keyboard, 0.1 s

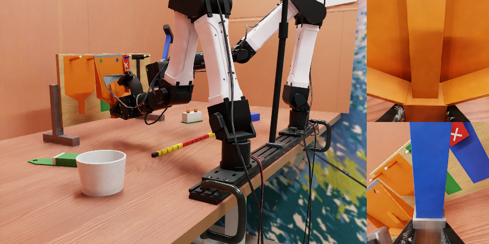R -60 47 1211, -97 16 20, 26 62 74, 22. L -203 175 1108, -83 26 50, 51 -3 86, 27. Camera 277, 0 19 98, 100 0 0

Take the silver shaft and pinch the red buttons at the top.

R> r1 x22 L> a9 r2 w3 i1 x27
